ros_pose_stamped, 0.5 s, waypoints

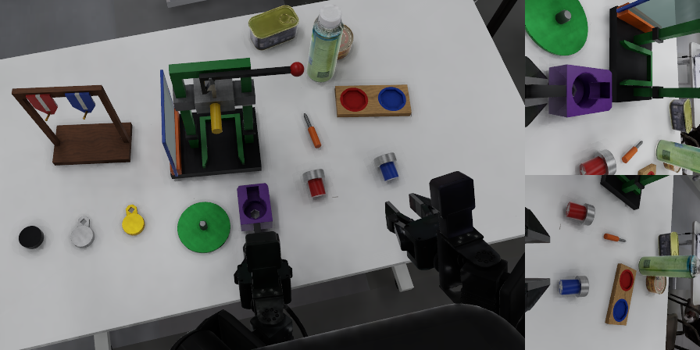R 374 -236 117, 76 13 -64, 17 -98 0, 35. L 372 0 39, 81 -4 -58, -5 -100 0, 12. Camera 136 32 900, 39 -6 -92, -16 -99 0
right_pose: {position: {x: 0.3743, y: -0.2357, z: 0.1165}, orientation: {x: -0.901, y: -0.080, z: -0.424, w: 0.036}}
right_gripper: {position: 0.0354}
left_pose: {position: {x: 0.3722, y: 0.0001, z: 0.0389}, orientation: {x: 0.890, y: -0.021, z: 0.456, w: 0.010}}
left_gripper: {position: 0.0122}

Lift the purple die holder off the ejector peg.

right_pose: {position: {x: 0.3742, y: -0.2356, z: 0.1166}, orientation: {x: -0.901, y: -0.079, z: -0.424, w: 0.036}}
right_gripper: {position: 0.0364}
left_pose: {position: {x: 0.3721, y: -0.0115, z: 0.0282}, orientation: {x: 0.890, y: -0.022, z: 0.455, w: 0.010}}
left_gripper: {position: 0.0000}
